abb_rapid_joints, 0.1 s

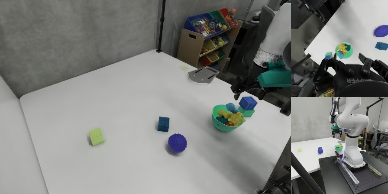R joints -17 6 13 -142 -13 148 39, 476 -42 249, 0 -9 -100, 53 85 -8, 88. Camera 286 531 643, 65 -36 -66, -48 -88 1
MoveAbsJ [-16.7,6.4,12.9,-141.9,-12.9,147.7,39.3], vmax, fine, tool0;
g_MoveTo 88.0;

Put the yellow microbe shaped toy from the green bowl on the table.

MoveAbsJ [-16.3,13.8,10.6,-138.0,-18.3,149.3,44.7], vmax, fine, tool0;
